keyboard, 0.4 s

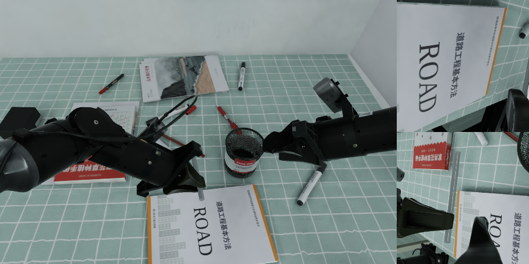R 141 361 249, -72 65 26, 69 70 16, 51. L -2 415 211, 69 72 4, 70 -68 20, 10. Camera 559, 0 78 62, 100 0 0

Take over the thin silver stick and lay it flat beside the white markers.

R> a22 r4 w18 k4 q2 j5 x1 L> d29 r9 s5 i11 e7 l7 x10
